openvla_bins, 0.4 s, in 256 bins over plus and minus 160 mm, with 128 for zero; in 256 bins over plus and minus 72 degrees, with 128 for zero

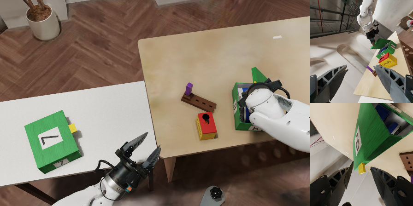R 366 -58 1030, 23 -31 92, -80 48 36, 45. L -8 126 939, 69 -71 15, 55 65 52, 71. Camera 1051, 0 -48 -88

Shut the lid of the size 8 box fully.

107 145 164 129 143 108 143 128 128 128 128 128 128 231
